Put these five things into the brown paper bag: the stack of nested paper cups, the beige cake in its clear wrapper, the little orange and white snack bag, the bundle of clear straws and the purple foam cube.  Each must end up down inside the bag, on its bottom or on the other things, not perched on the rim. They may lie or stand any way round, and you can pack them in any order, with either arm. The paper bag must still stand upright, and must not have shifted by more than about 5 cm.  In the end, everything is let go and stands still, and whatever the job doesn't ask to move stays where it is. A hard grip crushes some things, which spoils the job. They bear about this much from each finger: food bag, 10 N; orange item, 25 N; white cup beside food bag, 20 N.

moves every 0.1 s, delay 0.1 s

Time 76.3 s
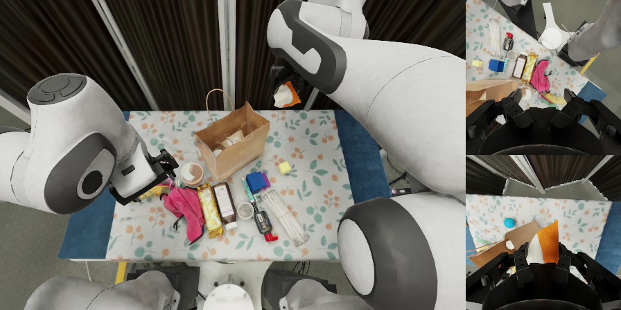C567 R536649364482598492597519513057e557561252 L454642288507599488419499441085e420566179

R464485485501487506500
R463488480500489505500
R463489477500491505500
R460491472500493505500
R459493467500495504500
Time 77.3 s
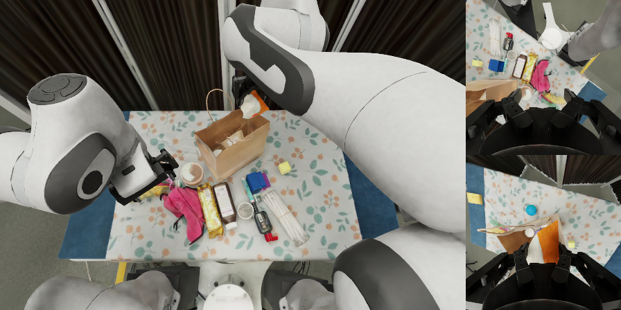C567 R512645351481597488594522528057e553558244 L455642288507599488419499441085e420566179

R468498473502501503500
R468507473502501503500
R470516474502501504500
R476517478501501504500
R482527483501501503500
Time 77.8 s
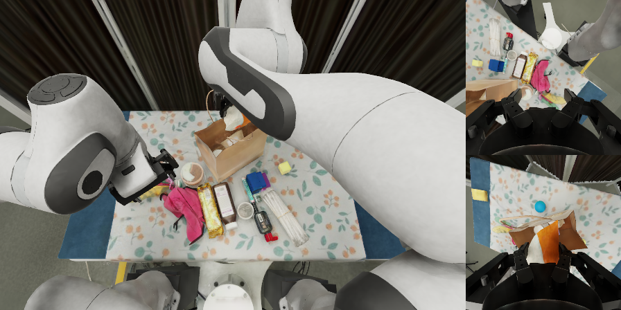C567 R499648341481597488593522528057e552557240 L455642288507599488419499441085e420566179

R488534488501502503500
R491536491502502503500
R491542492501501503500
R490545493501501503500
R489542494501501503500
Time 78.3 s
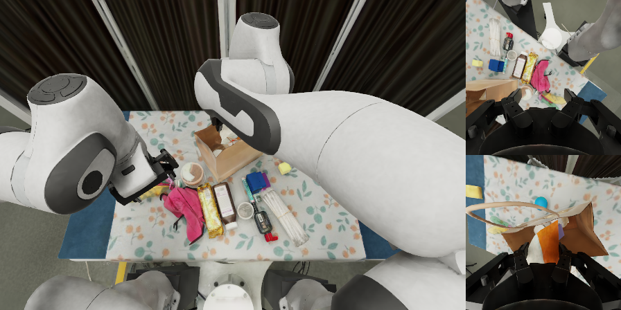C567 R497661338481598489594521527057e550557241 L455642288507599488419499441085e420566179

R488544495501500503500
R488545495501500504500
R489542496501500504500
R490538496501500504500
R491532497501499503500
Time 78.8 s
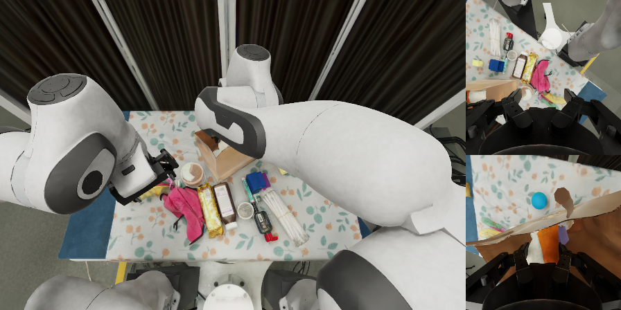C567 R495677336481597488594522526057e548560247 L455642288508599488419499441085e420566179

R491526498501499503500
R492521498502499503500
R493514499502499503500
R494511499502499503500
R494509499501499504500
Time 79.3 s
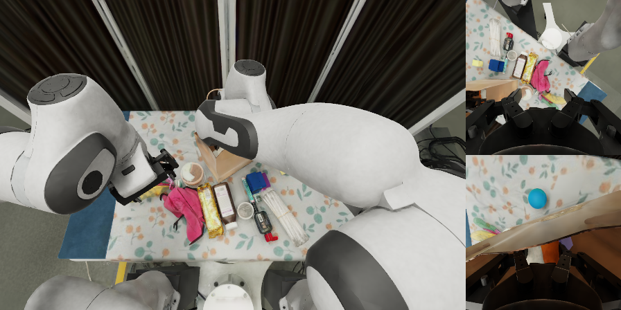C567 R494685336481598488594521526057e547561251 L455642288508599488419499441085e420566179

R494510499501499504500
R494511499502498503500
R494512499502498503500
R494512498502498503500
R494509498501499503500
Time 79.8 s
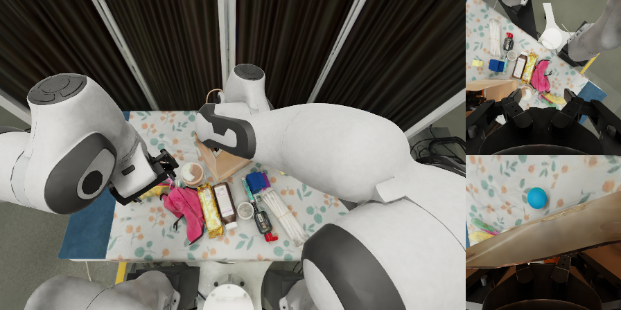C567 R493688336481597488594522526057e547562252 L455642288508599488419499441085e420566179

R495506499501499503500
R495503499502499503500
R495501500502499503500
R495501500502499503500
R496501499501499503513
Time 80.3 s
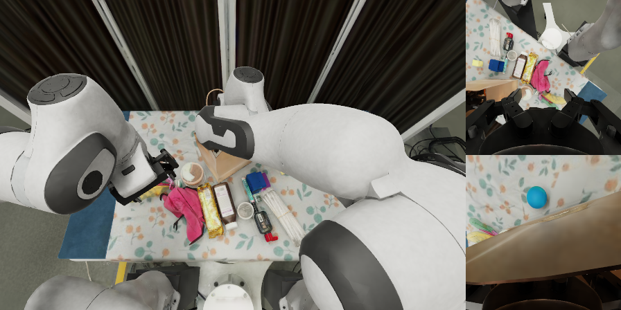C567 R493690336481597489594522526057e546563253 L455642288508599488419499441085e420566179

R497501499501499503513
R498501499501499502509
hold
hold
hold
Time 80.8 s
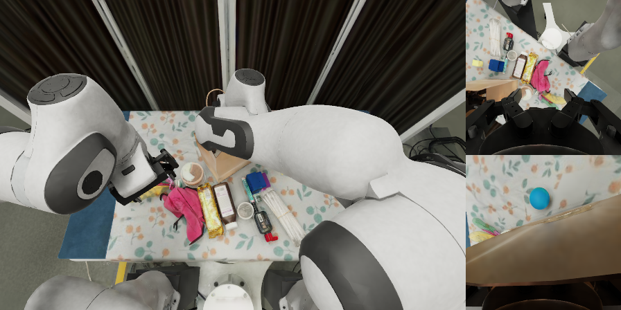C567 R492690335478597490593524527070e546563253 L455642288508599488419499441085e420566179

hold
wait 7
R504476501
R506453503
R509432504
R510418504
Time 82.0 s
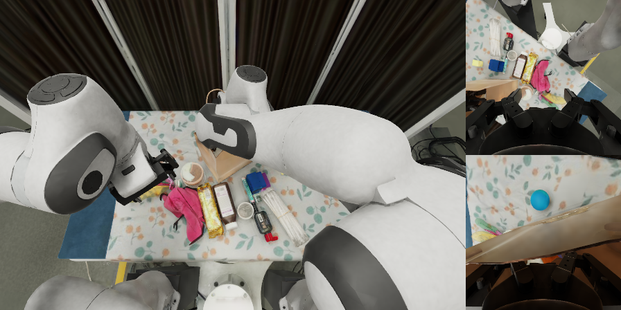C567 R493683337477597490593525528070e548561249 L455642288508599488419499441085e420566179

R512415504
R513417504
R519428508498501498500
R524438513498502497500
R532456519497502497500
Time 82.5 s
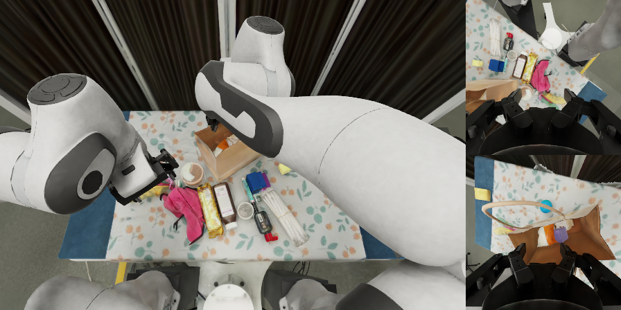C567 R496653339475596491592526529070e552556238 L455642288508599489419499441085e420566179

R538470524497501496500
R536482523497501496500
R538492526497500496500
R539498528497499497500
R541501531497499497500
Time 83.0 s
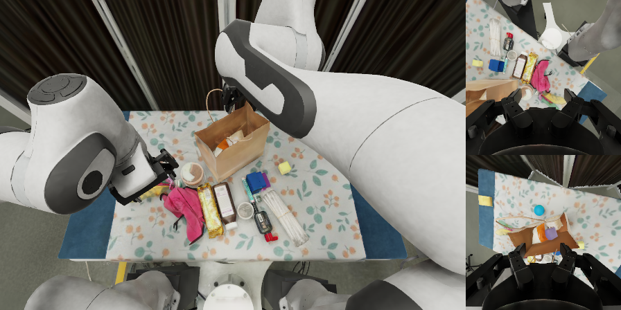C567 R507644346475597492593526527070e554556238 L455642288508599489419499441085e420566179

R546505527497499497500
R549506521497499496500
R541506514497498496500
R539507500497498496500
R538509489497498497500
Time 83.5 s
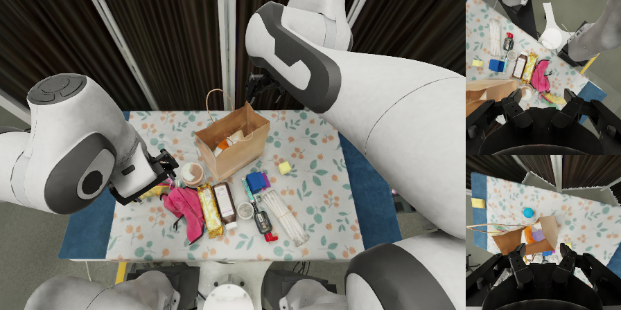C567 R522645353475597492593526527070e556557242 L455642288508599489419499441085e420566179

R534509485498499497500
R534511473498499497500
R533511464498499497500
R532511458499499497500
R525507467500500497500
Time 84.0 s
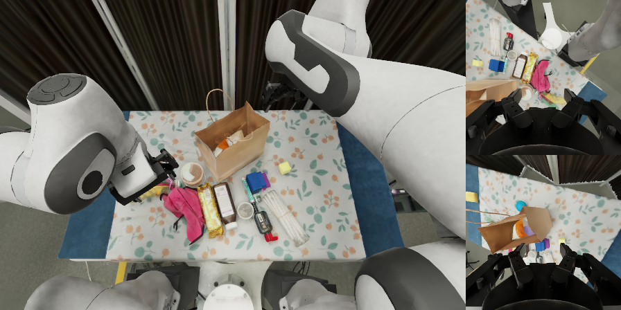C567 R534650346476596488592527527070e558556238 L455642288508599489419499441085e420566179

R523510466500499496491
R522513464500498495491
R523518460500498495495
R521523458499497493500
R520526456498496492500
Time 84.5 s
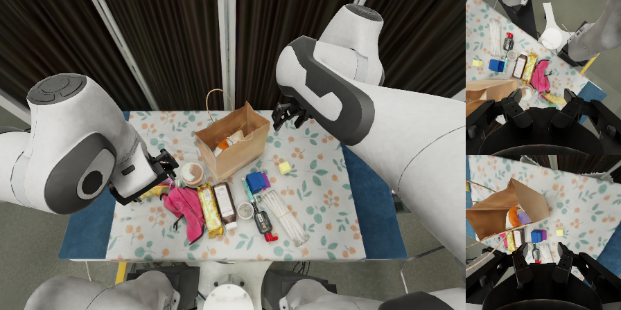C567 R540655334478597487593525528061e558554230 L455642288508599489419499441085e420566179

R517527457498495492500
R513529458498494491500
R510530459498494491500
R507530460497493490500
R505521471498495492500
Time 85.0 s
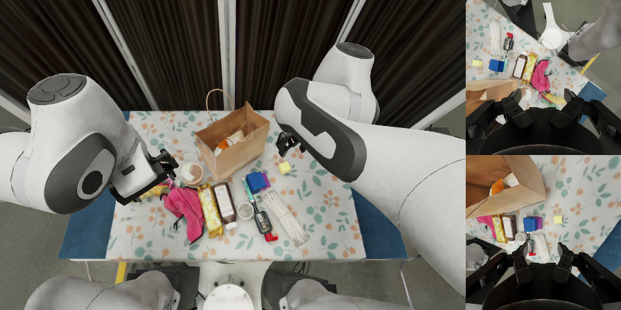C567 R544666320486597481592520533061e558553224 L455642288508599489419499441085e420566179

R504521472498495492500
R505522471499495491500
R506526467498494490500
R505520474499496492500
R504521473498496492500
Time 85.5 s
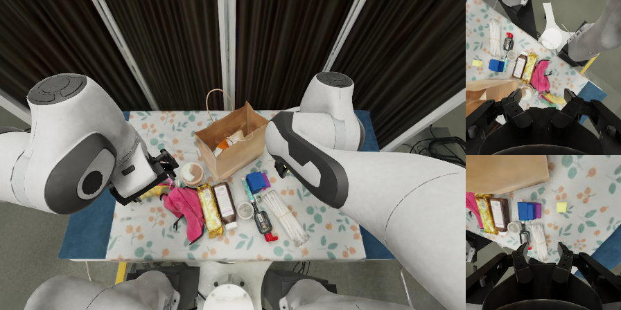C567 R545676309494597476591515539061e558553221 L455642288508599489419499441085e420566179

R504522472498496491500
R504526468498495490500
R503520475499497491500
R503521474499496491500
R504522474499496491500
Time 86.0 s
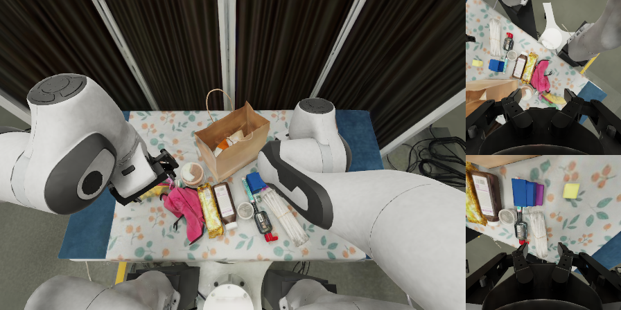C567 R545686296503596472589510545061e557553220 L455642288508599489419499441085e420566179

R505524472498495490500
R504520477499496491500
R503518480499497492500
R502516484499497493500
R502515487499498493500
